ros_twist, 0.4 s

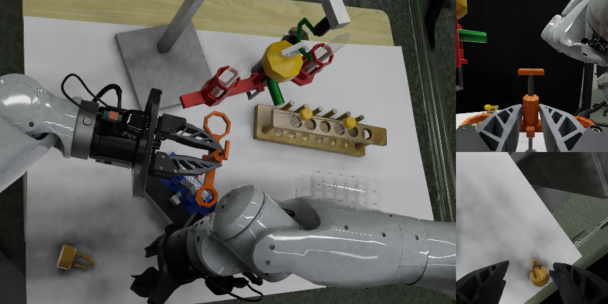R 181 12 99, -8 33 -94, -76 59 28, 48. L 312 -65 232, -24 -97 8, -97 24 0, 16. Camera 149 203 924, 22 -38 -90, -10 -93 37

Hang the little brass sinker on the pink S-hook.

right_twist: {linear: {x: 0.014, y: 0.046, z: -0.015}, angular: {x: 0.02, y: -0.19, z: 0.19}}
right_gripper: {position: 0.049}
left_twist: {linear: {x: 0.000, y: 0.000, z: 0.000}, angular: {x: 0.00, y: 0.00, z: 0.00}}
left_gripper: {position: 0.000}
